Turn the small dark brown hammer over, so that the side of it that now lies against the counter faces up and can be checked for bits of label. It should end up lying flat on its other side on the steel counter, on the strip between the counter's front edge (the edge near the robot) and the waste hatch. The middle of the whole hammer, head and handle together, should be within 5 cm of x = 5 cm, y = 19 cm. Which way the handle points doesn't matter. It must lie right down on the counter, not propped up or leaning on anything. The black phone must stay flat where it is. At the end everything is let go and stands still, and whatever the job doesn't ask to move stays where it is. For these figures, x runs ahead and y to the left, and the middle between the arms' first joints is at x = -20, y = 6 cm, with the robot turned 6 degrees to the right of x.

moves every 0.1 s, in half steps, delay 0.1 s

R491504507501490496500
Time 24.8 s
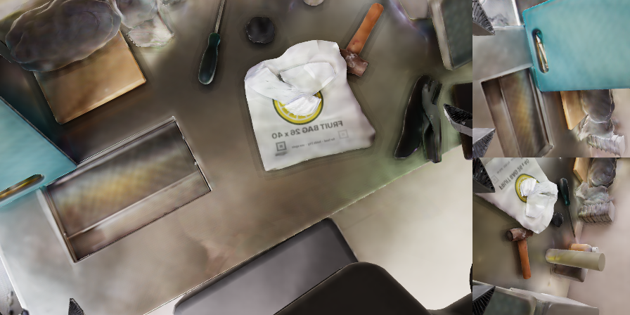C581 R590689320437557552562498578108e627655201 L422693231485559579598500519109e491654121

R480506511501482492500
R474508516501478492500
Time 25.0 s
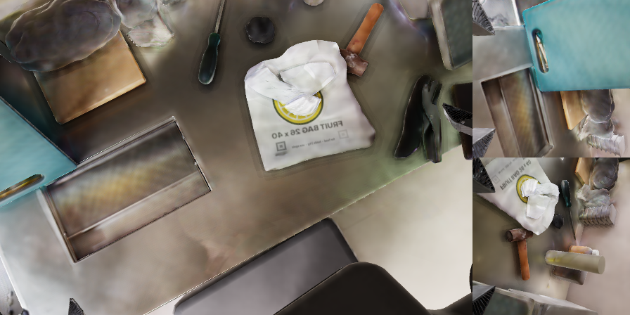C581 R589689321436558549559497581108e629655203 L422693231485559579598500519109e491654121

R482506512500486494500
R485508511500486494500e526486532
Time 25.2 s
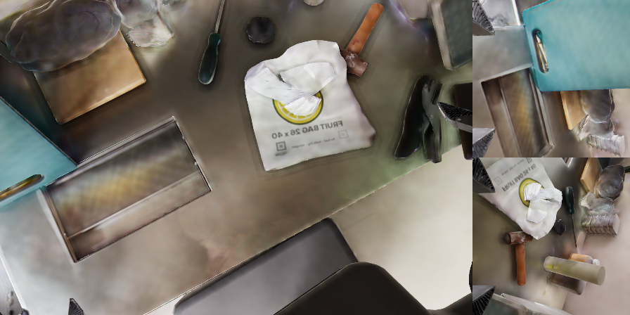C581 R586690323434560545552495585108e632654207 L422693231485559579598500519109e491654121

R480508513501480492500e530484542
R477512514500476489500
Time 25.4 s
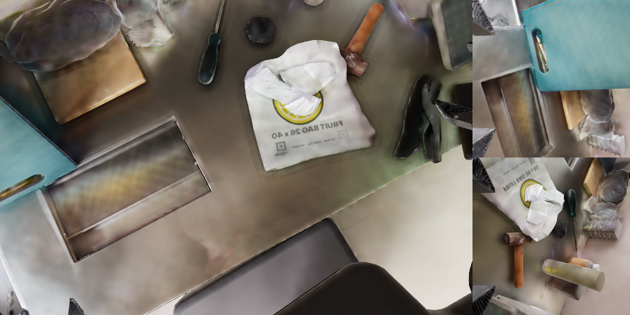C581 R585690324433561542548493587108e634653210 L422693231485559579598500519109e491654121

R485508509500486494500
R485506509502486494500
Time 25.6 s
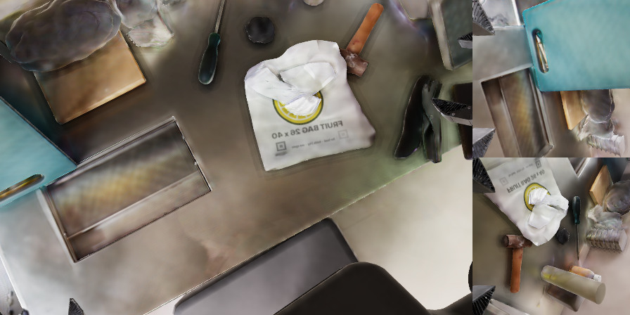C581 R583691325432564537541491591108e637651215 L422693231485559579598500519109e491654121

R480510511501480492500
R477510514502476490500
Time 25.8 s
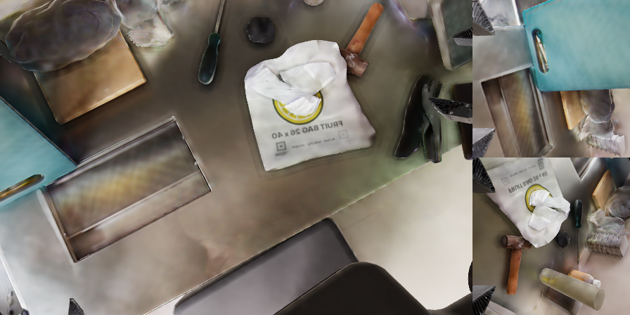C581 R582692326432565534536490593108e638651218 L422693231485559579598500519109e491654121

R478510517502476490500
R479512515502476490500
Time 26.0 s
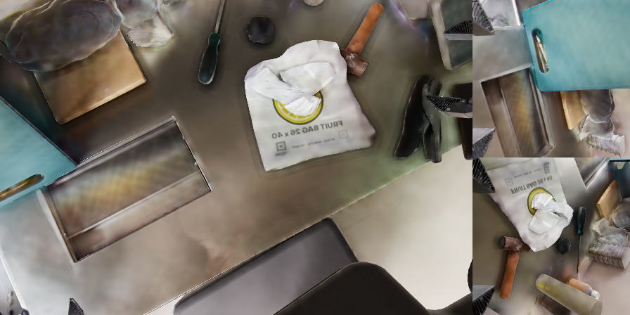C581 R579693328432568527525488596108e641649225 L422693231485559579598500519109e491654121

R479510515502478490500
R480512513500476489500
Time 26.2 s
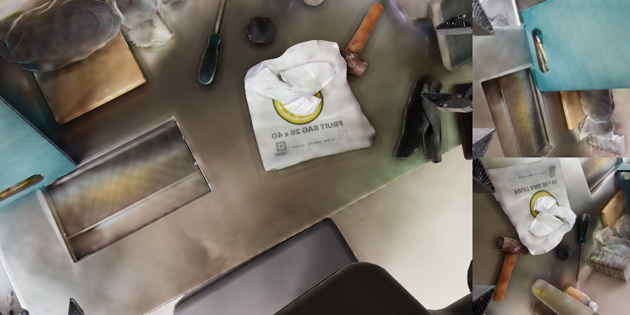C581 R577694329432570523519486597108e642648229 L422693231485559579598500519109e491654121

R479512515500474489500
R481512514501478492500
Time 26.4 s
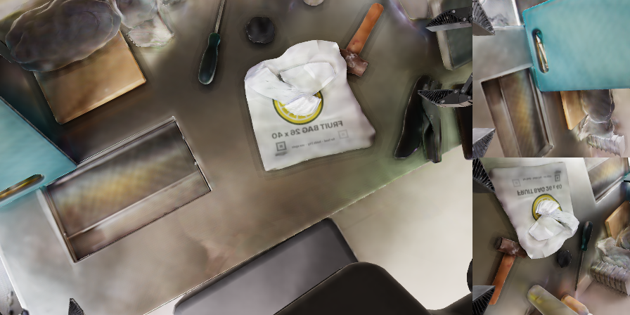C581 R575695330433572517510486599108e643646235 L422693231485559579598500519109e491654121

R481512514502478490500
R481516514503474488500
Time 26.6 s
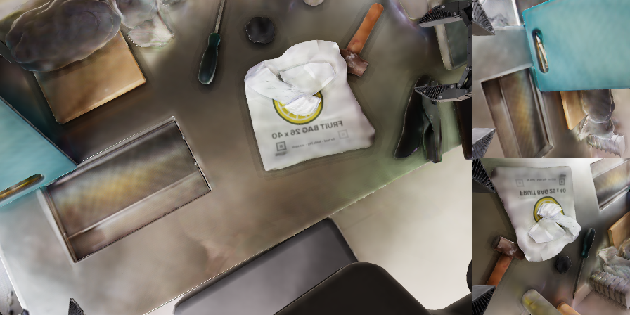C581 R573696332434574512501485599108e644644240 L422693231485559579598500519109e491654121

R484512513502478490500
R487514512500478489500
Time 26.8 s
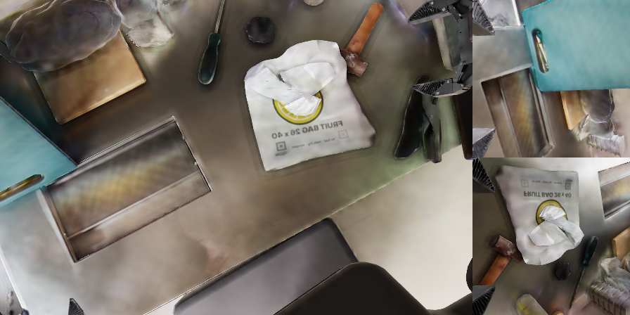C581 R571698333436577507492484598108e644642246 L422693231485559579598500519109e491654121

R484514513503472488500
R486512514502478490500
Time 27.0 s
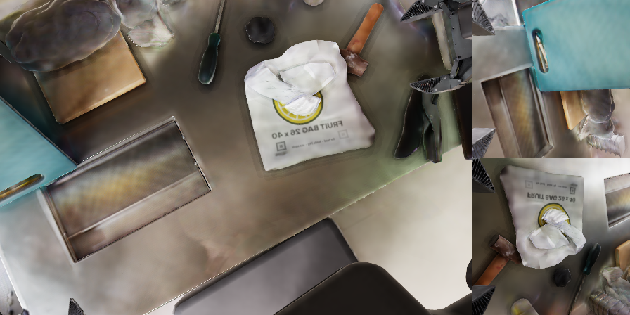C581 R570699334438579502483484597108e644640252 L422693231485559579598500519109e491654121

R487514512502478490500
R484516513501472487500
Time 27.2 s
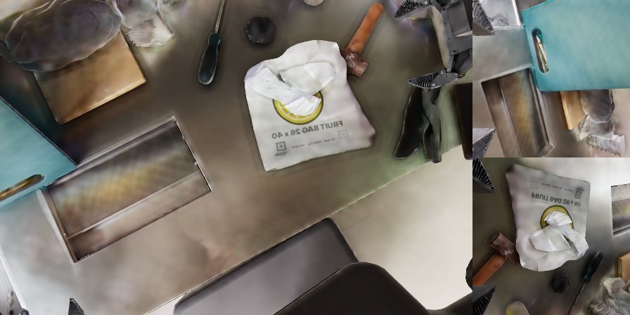C581 R568700335441581498474484595108e643637258 L422693231485559579598500519109e491654121

R489512511499480491500
R490512513502480490500
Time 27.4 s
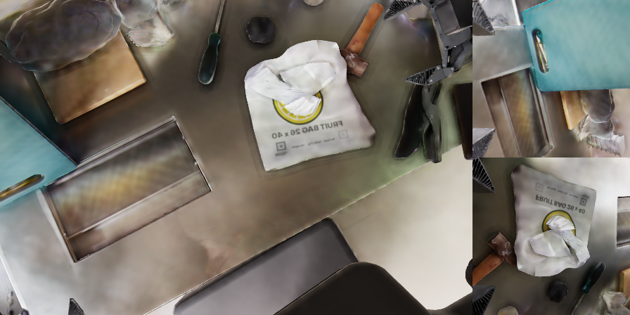C581 R567702336445583492465485592108e642633264 L422693231485559579598500519109e491654121

R487518512503472488500
R491510511502478490500
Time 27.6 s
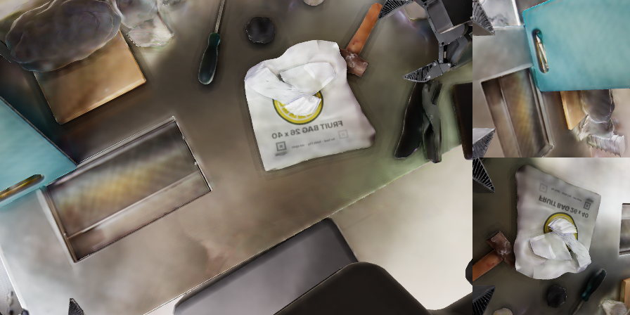C581 R565703337448585488457486589108e641629270 L422693231485559579598500519109e491654121

R502512512503482488500
R497510507501486492500
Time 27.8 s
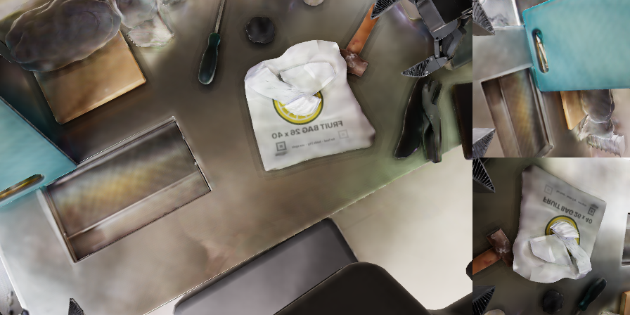C581 R564705338453587485450487585108e638623276 L422693231485559579598500519109e491654121

R485508516503480493500e471576512
R485504516503484497500e475566509
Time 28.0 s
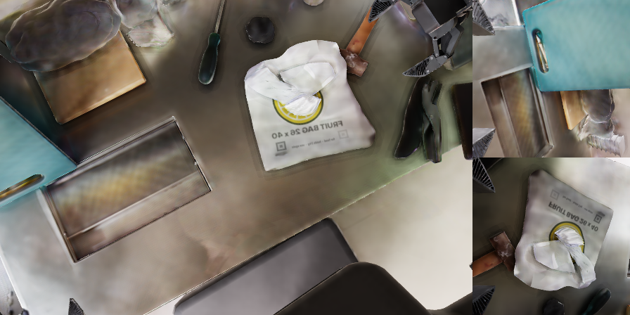C581 R565706338458589482443490582108e636627278 L422693231485559579598500519109e491654121

R474504516503482499500
R487512516503474488500
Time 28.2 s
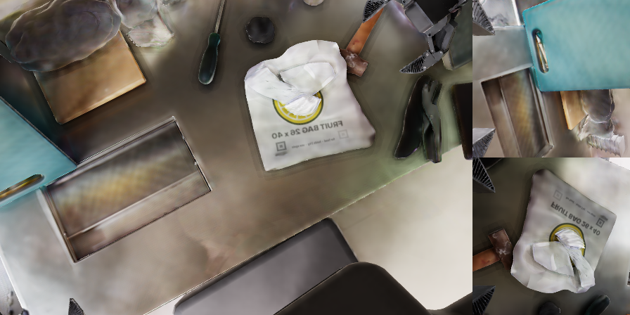C581 R564707339460590480438490578108e633634279 L422693231485559579598500519109e491654121

R480508513502482494500
R481504514503484497500
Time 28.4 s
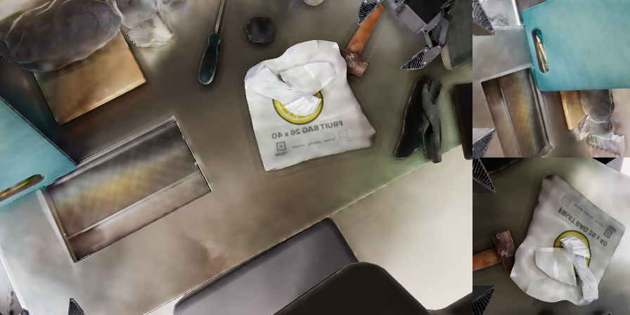C581 R562709340466591477431492572108e629639281 L422693231485559579598500519109e491654121

R493512512504478491500
R485514509501478492500
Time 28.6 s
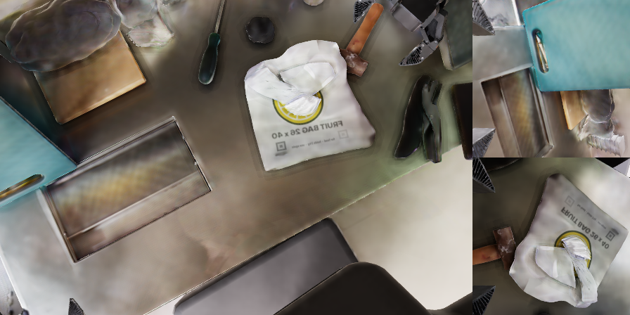C581 R562710341470592476426494567108e625641284 L422693231485559579598500519109e491654121

R488504508501488496500
R493504508501490496500e484492519
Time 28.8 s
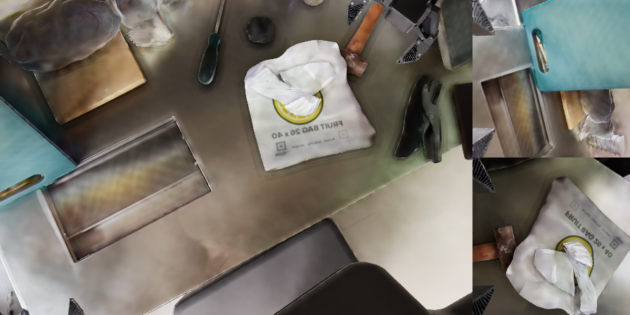C581 R561711342474593474421495562108e622643286 L422693231485559579598500519109e491654121

R497510507500486494500e480490524
R497510507500484494500
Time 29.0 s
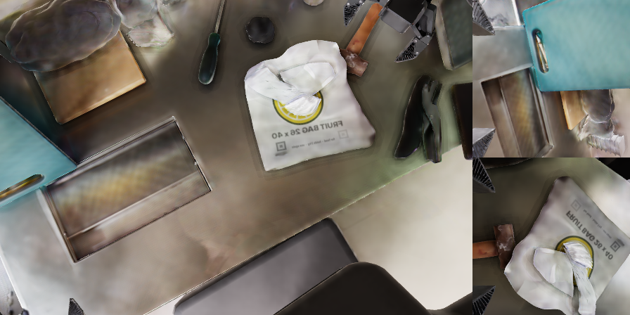C581 R560712342477594473419496558108e620643288 L422693231485559579598500519109e491654121

R494508509502486494500
R493506506501490496500
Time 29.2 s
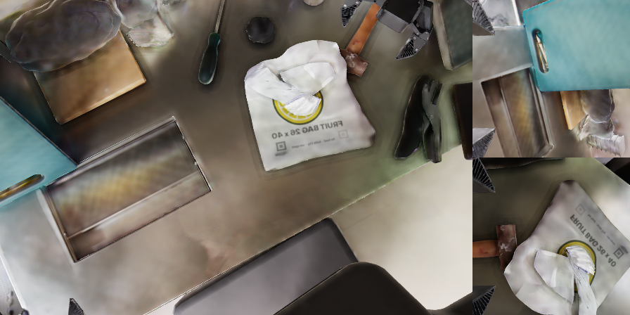C581 R560713343481594473415498553108e617643290 L422693231485559579598500519109e491654121

R496506505
R499508504e497484512
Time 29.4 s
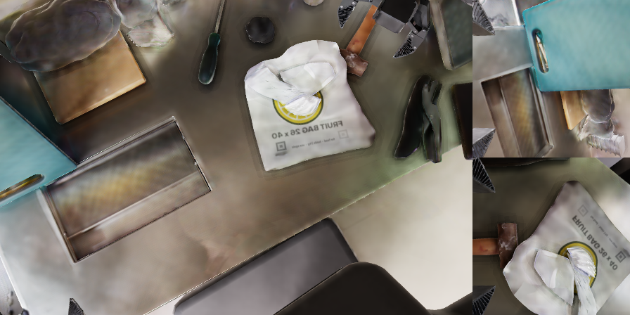C581 R559714343482594472414499551108e615643291 L422693231485559579598500519109e491654121

R499510502501498498500e500482511
R505508504
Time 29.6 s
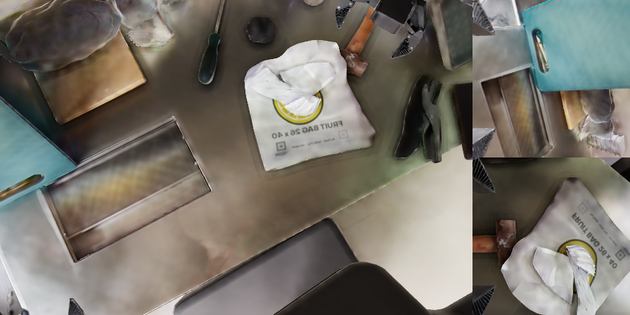C581 R559715343482594472414499551108e615643292 L422693231485559579598500519109e491654121

R500508504
R496508505500498500500
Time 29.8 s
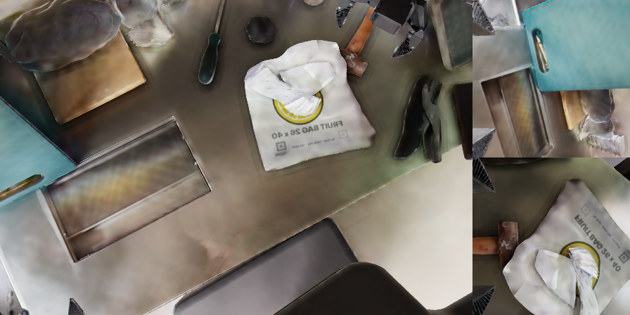C581 R559716344483595472413499550108e615642292 L422693231485559579598500519109e491654121

R497508503
R497508503501498498500e494490510
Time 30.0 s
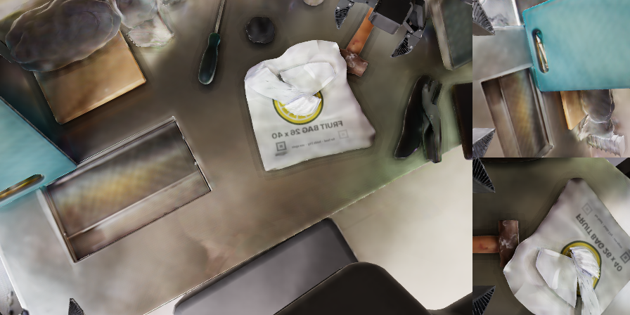C581 R559716344483595472413499550108e614642293 L422693231485559579598500519109e491654121

R499508504e494488510
R502506505499498497500
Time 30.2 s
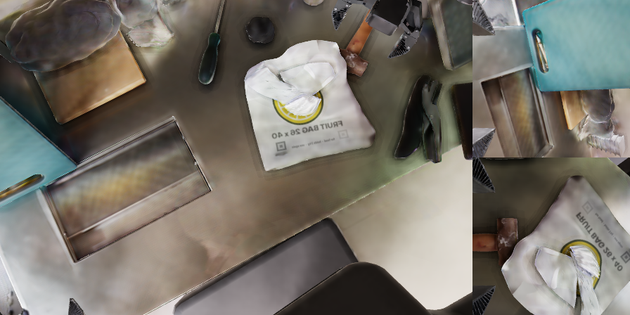C581 R558717344484595472413499549108e613642293 L422693231485559579598500519109e491654121

R500508504
R497506501
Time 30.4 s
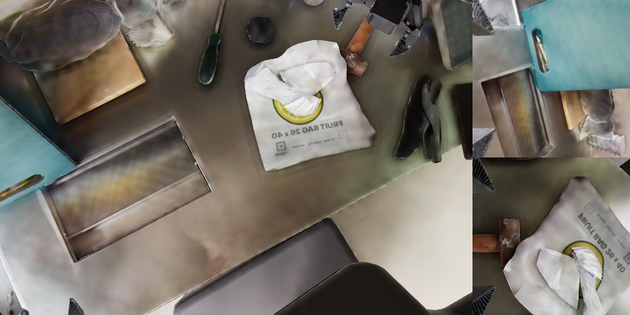C581 R558718345485595472413500548108e612641294 L422693231485559579598500519109e491654121

hold
hold
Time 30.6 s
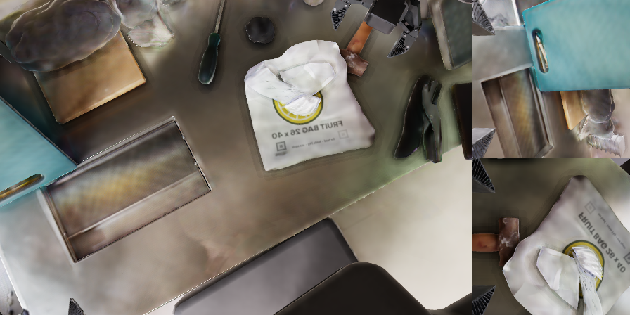C581 R558719345485595472412500548108e611642294 L422693231485559579598500519109e491654121

hold
R501512503497498501500
R501522503494496504500
R500526500492498503500
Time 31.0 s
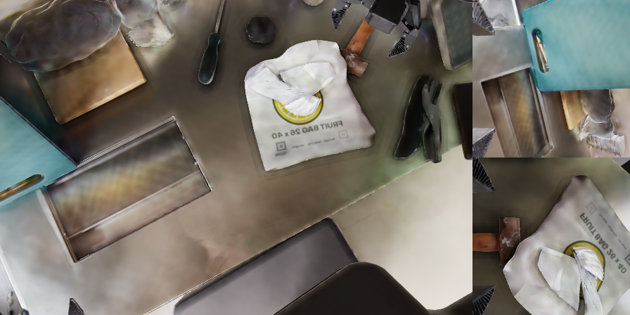C581 R558721345484594470412500547108e609643295 L422693231485559579598500519109e491654121

R499522502492500503500
R498518499494498504500
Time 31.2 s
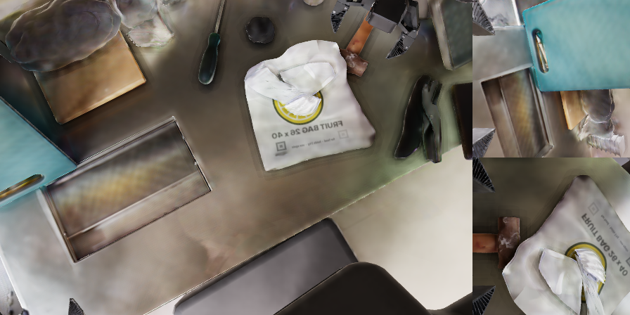C581 R559723345483593468411500547108e606644296 L422693231485559579598500519109e491654121

R496516499495500502500
R497514497495500502500
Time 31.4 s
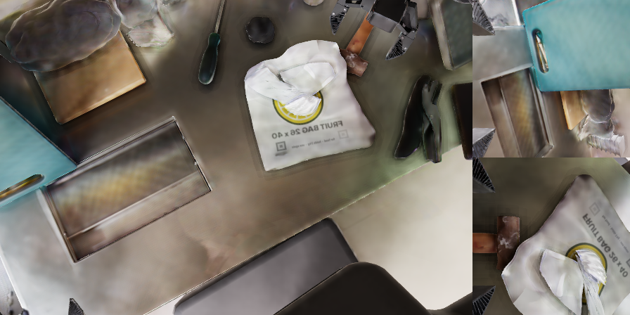C581 R558725345482592466411500546108e603645297 L422693231485559579598500519109e491654121

R495514496e478494513
R497512497497500501500e478492513
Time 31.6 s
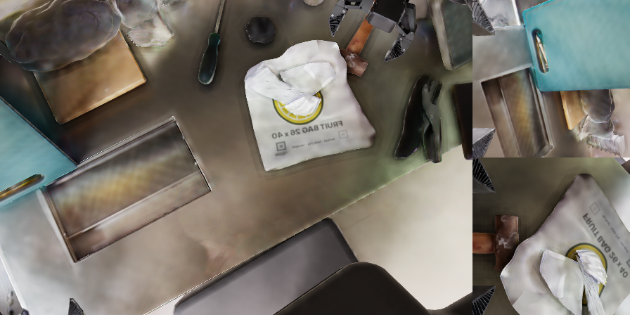C581 R558726345481591464411499546108e600645298 L422693231485559579598500519109e491654121

R505512498496498499500
R499510497
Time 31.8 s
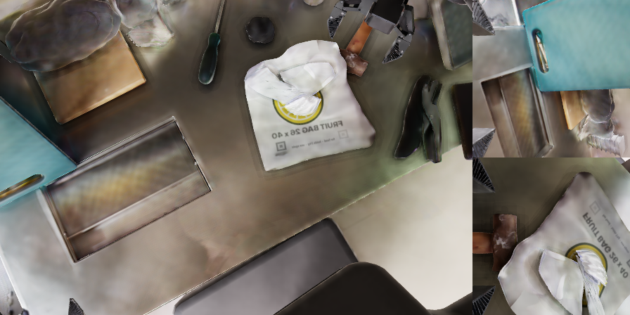C581 R558728344481591463411500545108e598645299 L422693231485559579598500519109e491654121

R494508498497500503500
R498506499e477496510
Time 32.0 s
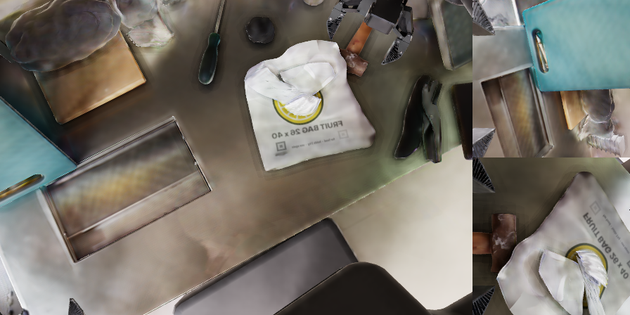C581 R558728344481591462411500545108e596645300 L422693231485559579598500519109e491654121

R498506499
R503506499
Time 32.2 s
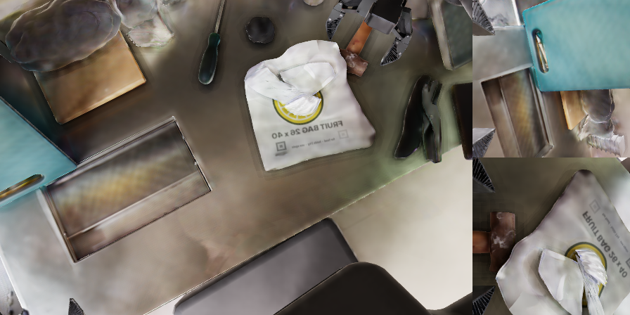C581 R557729344480590462411499546108e594645300 L422693231485559579598500519109e491654121

R501508498
R497508497
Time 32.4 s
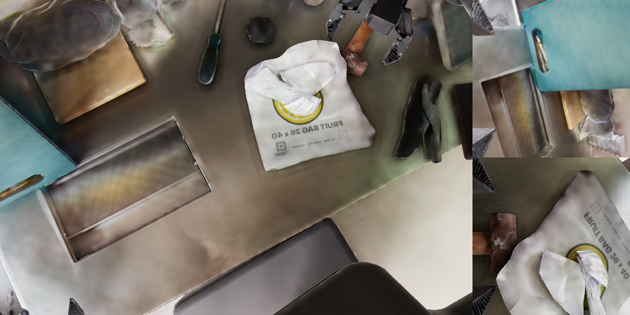C581 R558730344480590462411500546108e594645300 L422693231485559579598500519109e491654121

R498508495
R498510495
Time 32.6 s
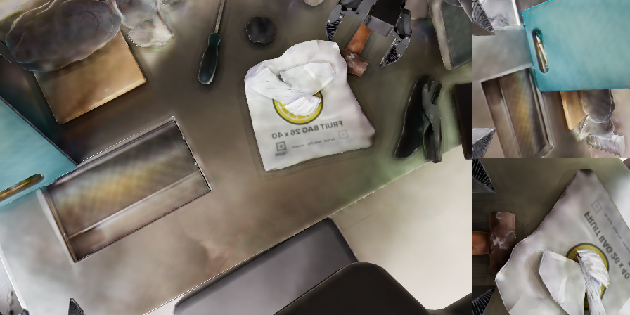C581 R557730343480590462411499545108e593645300 L422693231485559579598500519109e491654121

R500510494
R499510493
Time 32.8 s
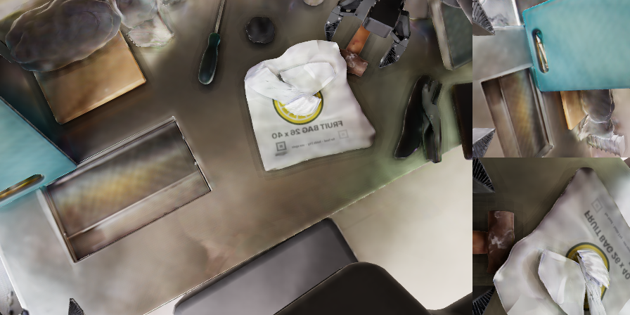C581 R557731343480590462411499545108e593645300 L422693231485559579598500519109e491654121

R500510494
R503508497
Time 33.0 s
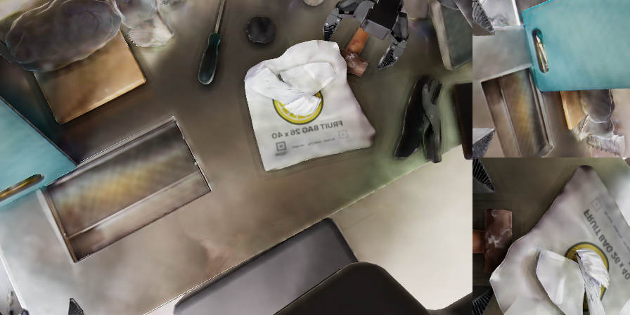C581 R556732343480590462411499545108e593646300 L422693231485559579598500519109e491654121

R503504497
hold
